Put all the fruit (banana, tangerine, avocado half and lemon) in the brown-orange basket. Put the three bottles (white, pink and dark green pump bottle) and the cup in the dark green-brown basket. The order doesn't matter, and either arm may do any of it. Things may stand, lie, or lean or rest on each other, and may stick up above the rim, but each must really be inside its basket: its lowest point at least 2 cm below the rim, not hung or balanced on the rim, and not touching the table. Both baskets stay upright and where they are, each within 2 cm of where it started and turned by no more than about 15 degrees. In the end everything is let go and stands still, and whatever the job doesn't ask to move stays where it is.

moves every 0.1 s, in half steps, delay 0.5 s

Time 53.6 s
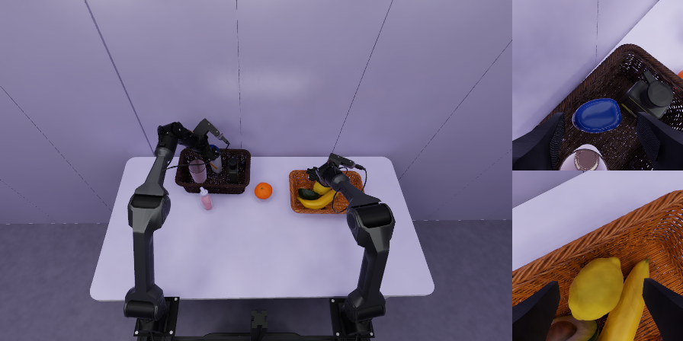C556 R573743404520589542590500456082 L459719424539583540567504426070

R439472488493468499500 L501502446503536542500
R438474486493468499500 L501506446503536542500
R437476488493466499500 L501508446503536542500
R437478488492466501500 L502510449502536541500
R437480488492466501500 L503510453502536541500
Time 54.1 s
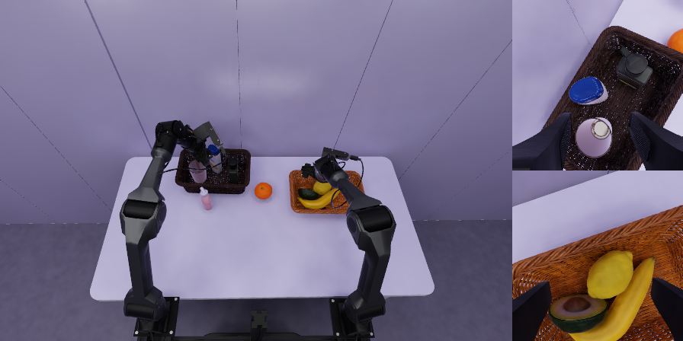C556 R565736403515591540596497471099 L456710414526588541547525416057

R436486485492466501500 L502510454502536541500
R435492484492466501500 L502510454501536543500
R435496484490466499500 L501512456501536543500
R435496484490466499500 L501512456501536543500
R438496484490466499500 L501512453501536543500
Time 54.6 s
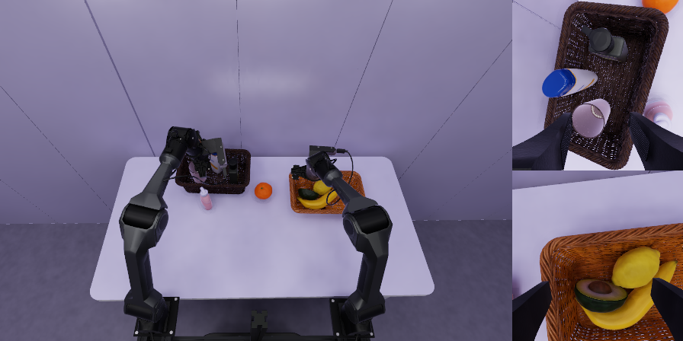C556 R554733402507592538600496492099 L457712404512592538517535408056

R438496484490466499500 L499512455502536541500
R436498482492466501500 L499510457502536541500
R436498482492464501500 L500510460505536541500
R436498482493464499500 L503510463506538539500
R436498482493464499500 L503512463506538539500
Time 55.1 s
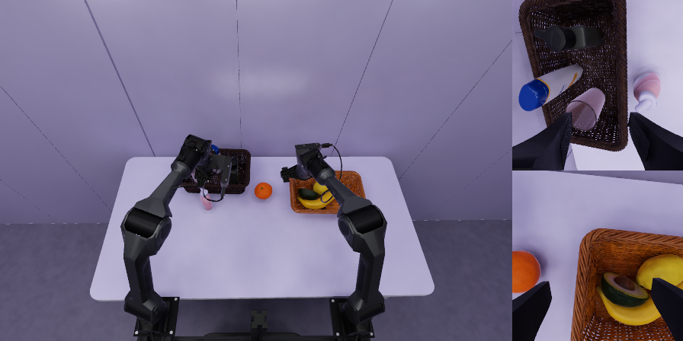C556 R543731400499594534599496514099 L459715395496593537484536408056

R435500481492466501500 L503512466504540538500
R435502481492466501500 L503512466504540538500
R436506482492466501500 L502514467506540539500
R436508482492464501500 L502516467507540538500
R439516482493468502500 L502520470507540538500
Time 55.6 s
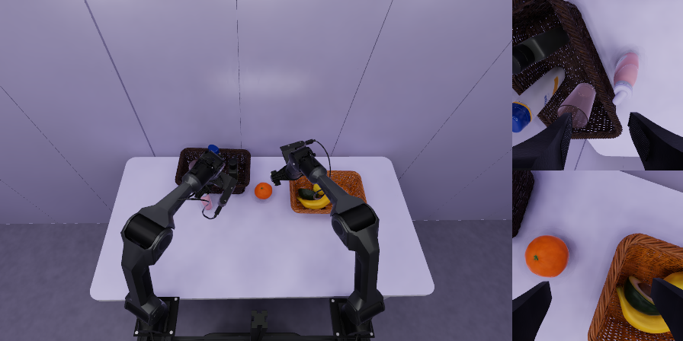C556 R532731399492595529593496536099 L460719386482590539454527416056

R446520483494472500500 L501520474505538534500
R460516485496480502500 L501514483505528525500
R472514489497486500500 L498514493504520517500
R482512493499492502500 L498514499505514512500
R484510494499494502500 L497514500505510510500
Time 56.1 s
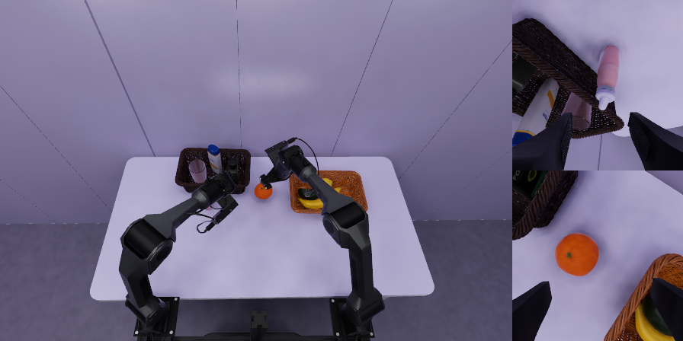C556 R520732397487596523583498556099 L461723378471584547428513432056

R485510495 L497514500503508508500
R485512495 L497516500502506507500
R484512494 L497518500501506508500
R485512495 L497522500501508508500
R485512493 L497518500501508508500
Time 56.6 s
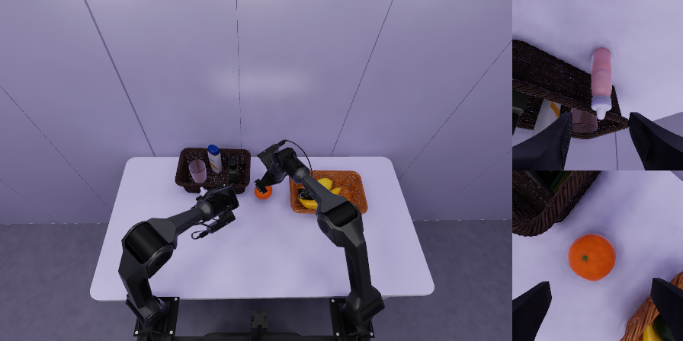C556 R516736396485597520577499563099 L461728375469579553417504445056

R488508492 L498512499502506507500
R488504492 L498506499502504504500
R488502492
R488502492
R488500492
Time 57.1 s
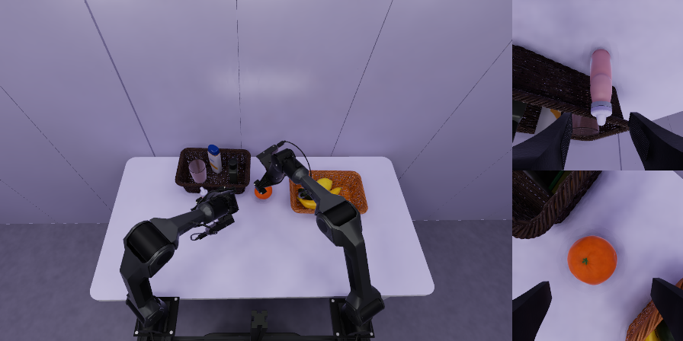C556 R515738397485597520577498564099 L461731376469578554415502447056

R490500494
R494500495
hold
hold
hold
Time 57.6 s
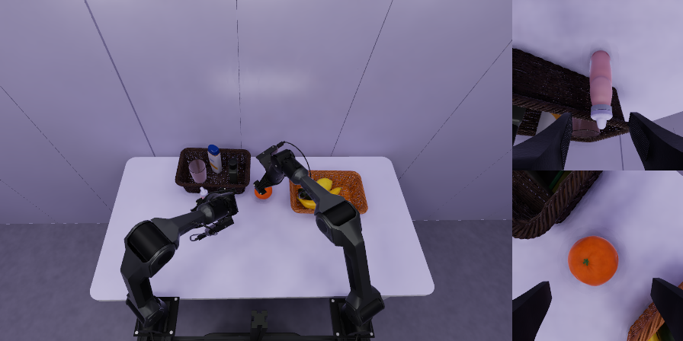C556 R515739396485597520577499564099 L460732375468577555414502448056

hold
R496524505 L490520512499498502500
R489548509 L479540524
R487568512 L470554535
R487576512 L466558540
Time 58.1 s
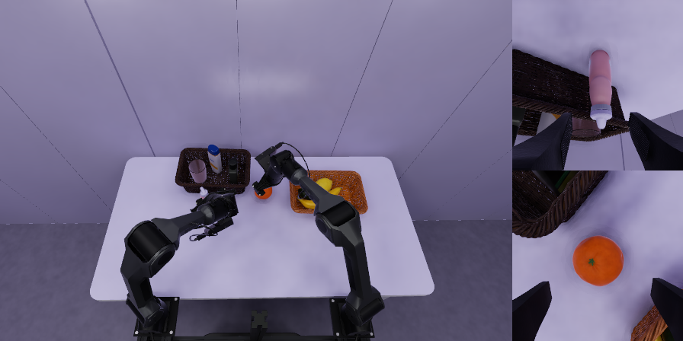C556 R514739395484597519576500565099 L460732375468577556414501449056

R488568511 L472550539
R490558512 L476544537
R491548511 L482536530503498500500
R494540510 L485530527
R494526510 L487520521
R494516510 L490514518
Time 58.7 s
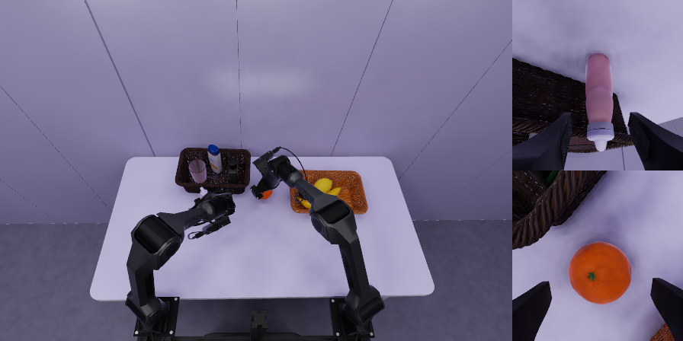C556 R512748397484597519576500565099 L457739380467577555414500449056

R495506509 L492506512
R496500507 L495500509
R498496506502502501460 L496496507501498498460
R498496506500502503460 L498496506501498498460
R498496506502502501460 L498496506501498498460
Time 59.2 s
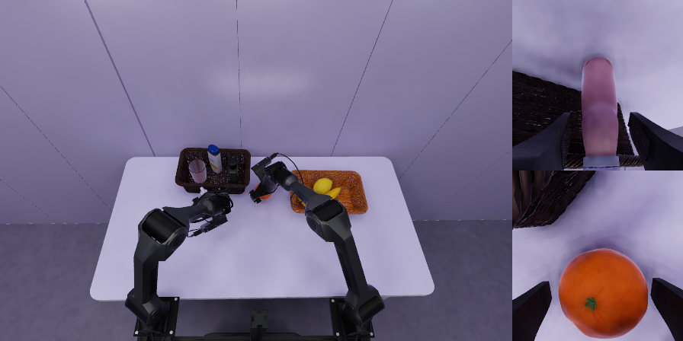C556 R511759398485597518576500566099 L453748385467577555414500448056

R499498504502502501460 L498496506500498500467
R500498503502500501460 L498496506500498500467
R499498502502500501460 L498496506501498498467
R500500500500500500460 L497498503
L500498500
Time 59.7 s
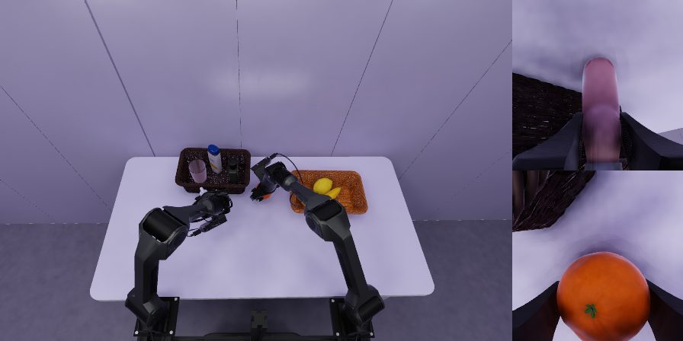C556 R510760399484597519576500566072 L453749385467577555414500449034

hold
hold
hold
R501484498 L502482501
R501468498 L503466500
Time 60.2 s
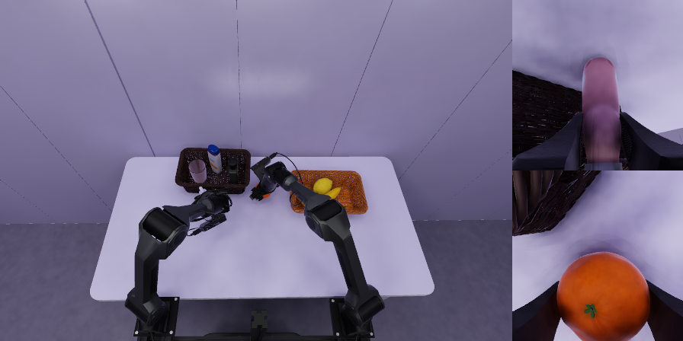C556 R510760399483597519576500565070 L452749386466577555415500448034

R501446498 L500444500
R500426500 L497426500
R500436500 L496442499
R500458500 L496466499
R500480497 L495486496
R500488497 L495492496
R500488497 L497490497
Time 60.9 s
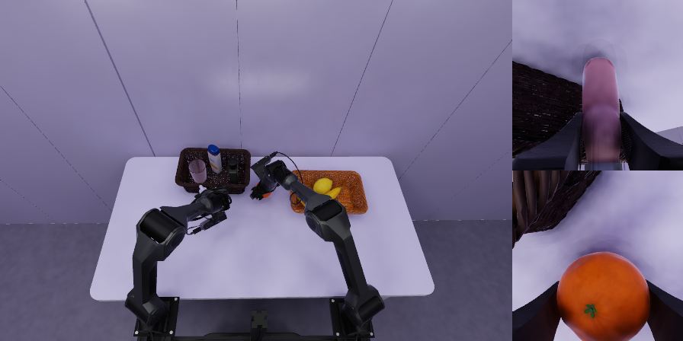C556 R510757399484597518576500565070 L453744386468577555415501448034

R500488497 L497490497
R498488499 L498492499
R498492499 L500496500
R499494502
R499498502
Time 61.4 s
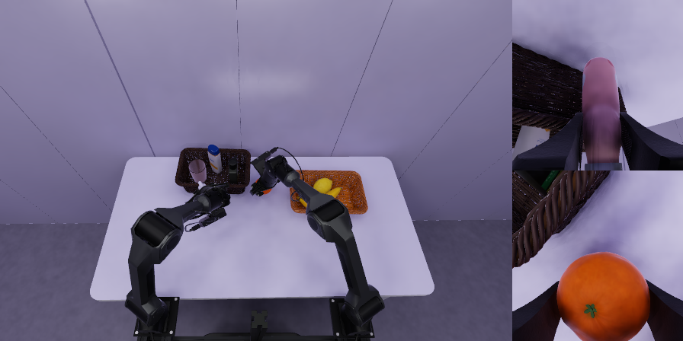C556 R510751399484597519576500565070 L453740386467577555415501448034

hold
hold
hold
R523486498498494499490 L502486486494504500490
R545468496497488500490 L503472469490508502490
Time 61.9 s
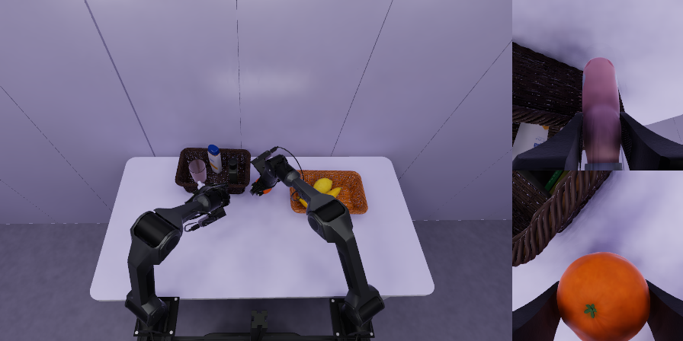C556 R510750399484597519576500566070 L452739386467577555415500447034

R562458495496482499490 L506450463487512502490
R576454497496480499490 L507440464487514502490
R580460495497480497490 L507432482492516501490
R579464491497478497490 L509424502497516500490
R579470491497478497490 L509432523502516501490
R580474489494478498490 L507442532504514501490
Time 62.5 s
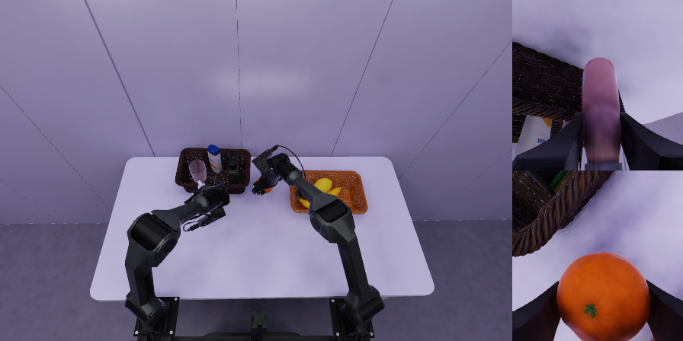C556 R512746399483597518573501568070 L453735384468578554414499450034

R583484489494478498490 L503458542506514500490
R586490489494478498490 L502466549506512500490
R587498490496478499490 L504472556508512499490
R587502490496480499490 L509480560508514499490
R586506489498480499490 L511494564508514499490
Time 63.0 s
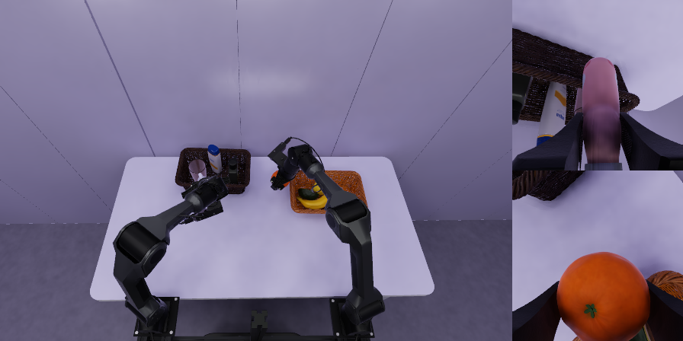C556 R526737399481597515564501577070 L455722383473579555409498459034

R587508487498480499490 L514500570511516499490
R586510489500480500490 L517512570510516498490
R586512489500480500490 L519522567508518499490
R586514489500480500490 L517536557506518500490
R586516489500480500490 L517548548503516500490
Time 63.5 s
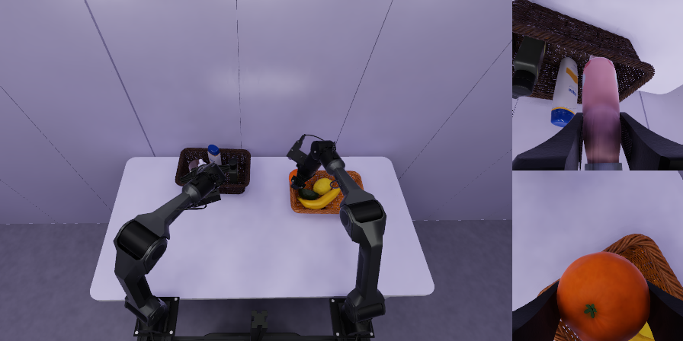C556 R544734398479597510552503585070 L456712393478576561406499467034

R584518488502482501490 L514556539501514498490
R584520488502482501490 L514562530500512500490
R582524491502482501490 L510564525500512500490
R580528492502482501490 L509570518497512500490
R577538492502482501490 L507572516497510500490
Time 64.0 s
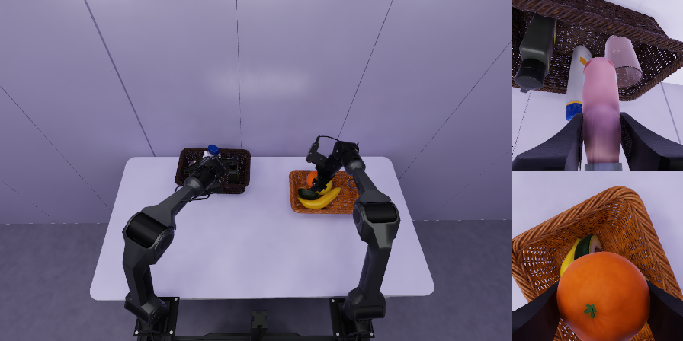C556 R562735397478597508541502591070 L459716403484574565403501476034

R575550493499482502490 L507572514496510499490
R568564495496482502490 L508568512496508499490
R559568498496484502490 L505560510497506500490
R541552501499490502490 L502546507
R527548502499494502490 L500540506
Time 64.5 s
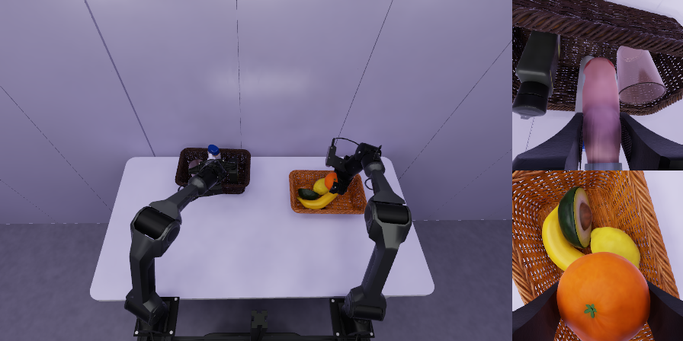C556 R577736396477597509531499595070 L461726407489575565401500483034

R516546503 L500536503
R513548500499496502490 L500534503
R510540501 L500530503
R507536498 L500528503
R504536495 L499526502
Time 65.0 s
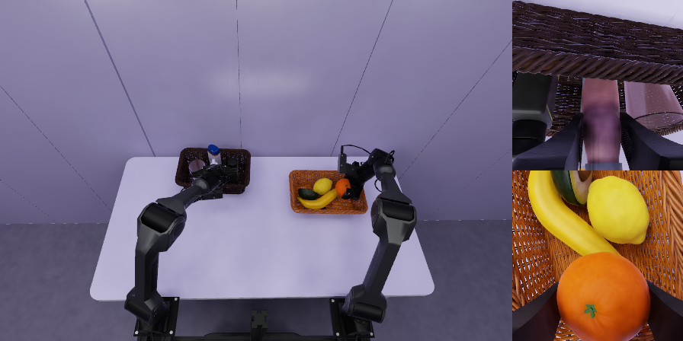C556 R590746395475597505520500598070 L462737409491577564401499487034

R502538494 L500526500
R502538494 L500526500
R504534493 L499524502
R504532493 L500524500
R504534493 L500526500
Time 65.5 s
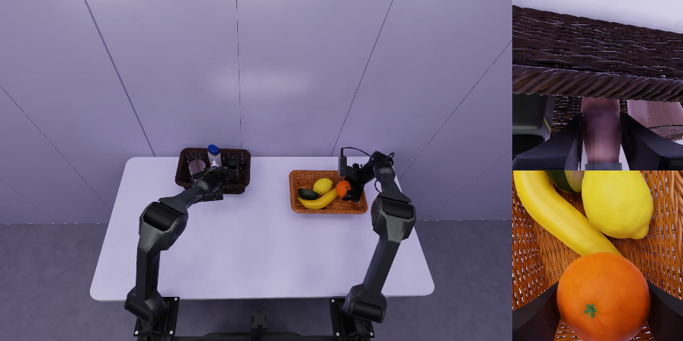C556 R592750396475597505518499598070 L462740409491576564401499487033

R502532491 L500524500
R502530491496502502516 L498522499500502497515
R501526490496500502516 L498518499500502497515
R499522492497500503514 L500516500498502499513
R501520493 L498516499
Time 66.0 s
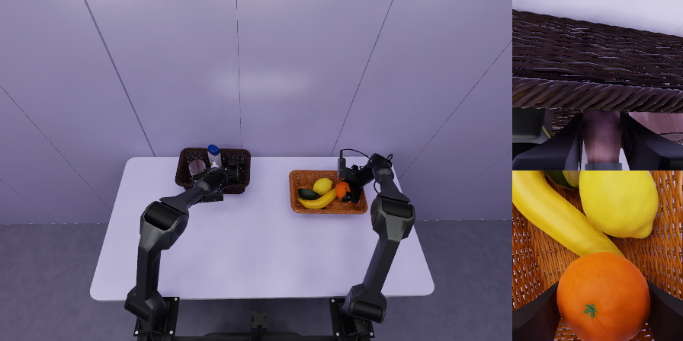C556 R592753396475597506518499598070 L462742409491576564401499487033

R501520493 L496516499
R502516494 L498514499
R502512494 L497514497
R503506497 L500512497
L500508497
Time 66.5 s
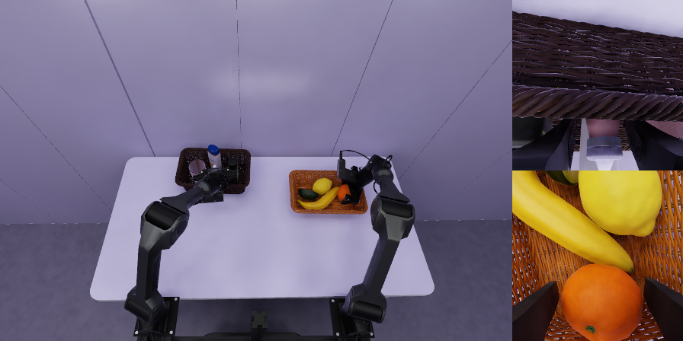C556 R592755396475597506518499598085 L462743410491576565401499488047

hold
hold
hold
hold
R500480500 L500478500
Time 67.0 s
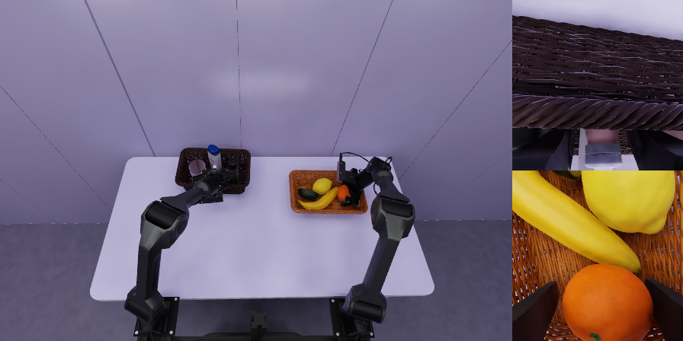C556 R592757395474596505518500598085 L462744410492576564401500488047

R500460500 L500454500
R500438500 L498426499503498500500
R500418500 L497400497507496498500
R501402496507504495500 L497382495511494499500
R500396487511506493500 L496378489511492499500
R501414477508504494515 L497390482511492499500
R498438469504502495515 L497408479508494499500
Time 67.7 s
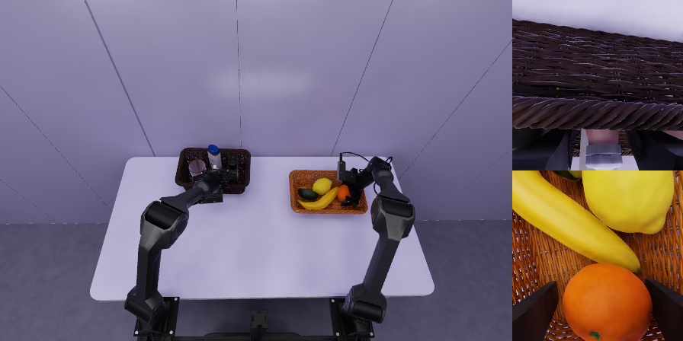C556 R592756395474596505518500598085 L462743409492577563401500489047

R497460466500502497508 L497428479507496501500
R498472472 L497442482504496501500
R499474473 L496456480504498501540
R501476474 L497464479502500501540
R502476476 L495470478502500501538
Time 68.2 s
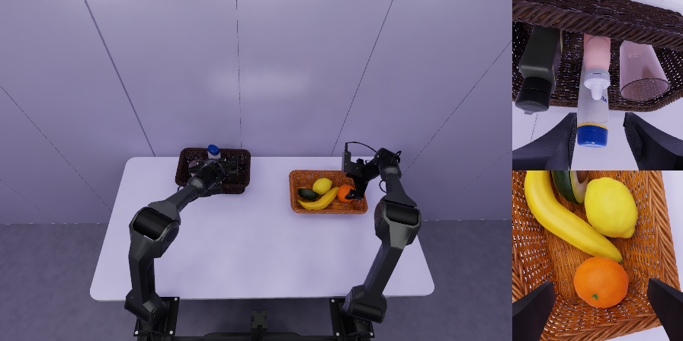C556 R592739395475596511520494598095 L461723408490573568401501484047

R503478479 L494478476500500503518
R501480480 L494484476499500502507
R501480480 L494484479
R501480480 L494482479
R503482481 L497484482
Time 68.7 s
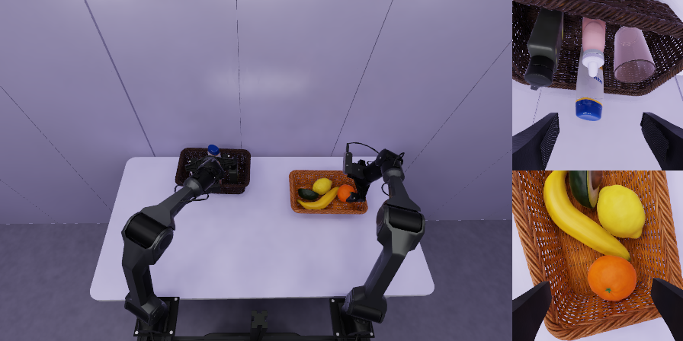C556 R591735390476596511520494598099 L461715405489571570401502483087

R502486486 L499488486
R503488490 L501490490
R502490491 L499492492
R502490491 L499492492
R502490491 L500494494
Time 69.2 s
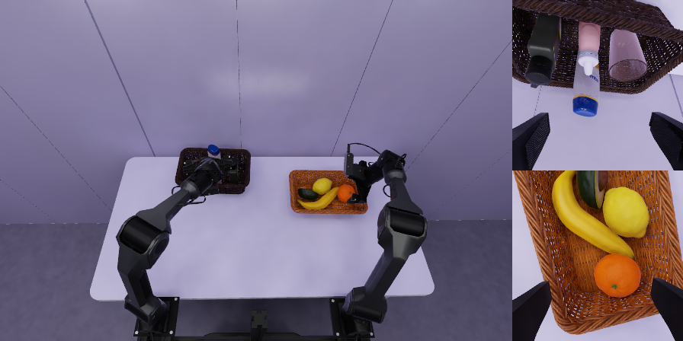C556 R591733388476596511520494598099 L459712402489571570401502483099

R502492494 L500496497
R501496496
hold
hold
hold
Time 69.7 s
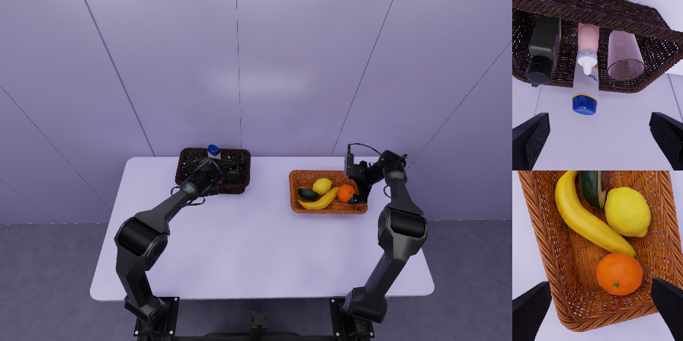C556 R591732387476596511520494598099 L459711400489571569401501483099

hold
hold
hold
hold
hold
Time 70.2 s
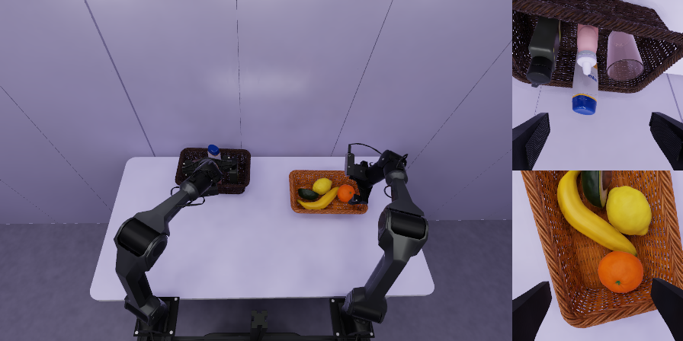C556 R591731386477597511520494598099 L459711400489571569401501483099

hold
hold
hold
hold
hold
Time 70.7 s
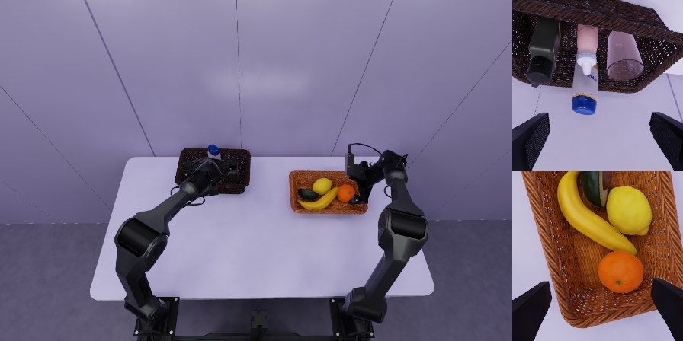C556 R591731386477597511520494598099 L459711400489571569401501483099

hold
hold
hold
hold
hold
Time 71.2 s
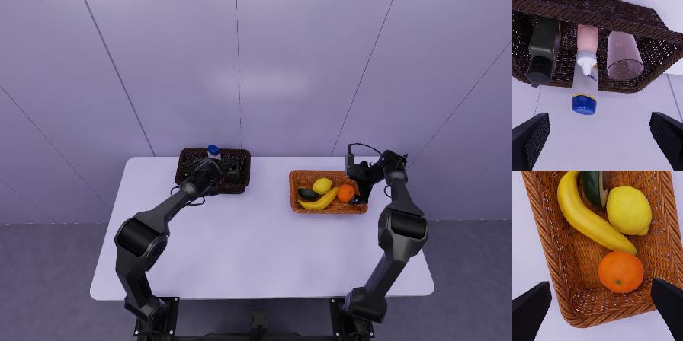C556 R591731386477597511520494598099 L459711400489571569401501483099

done
